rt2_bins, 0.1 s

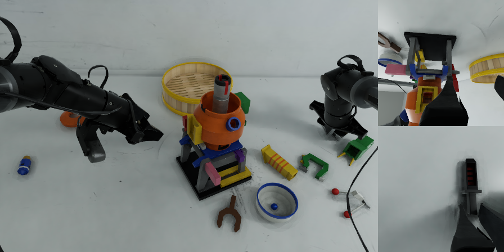R 543 -382 18, 26 -36 -89, -82 -58 0, 26. L 433 97 133, 35 -61 -71, 86 51 -1, 63. Camera 14 19 515, 74 -1 -67, 0 -100 1

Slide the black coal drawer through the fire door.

0 129 128 128 128 128 129 188 128 128 128 128 128 128 95
